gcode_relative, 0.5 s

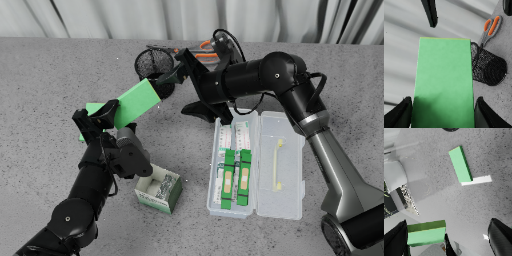R 403 66 201, 16 79 -59, -34 -52 -79, 73. L 351 165 204, 95 -20 -22, -28 -40 -87, 55. Camera 3 5 859, 45 4 -89, 4 -100 -2

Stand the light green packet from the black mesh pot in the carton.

T1 G91 G1 X-0.6 Y1.1 Z4.9 A0.7 B-0.6 C0.3 S74.0
T2 G91 G1 X0.0 Y-0.3 Z0.0 A0.0 B0.0 C0.0 S49.3
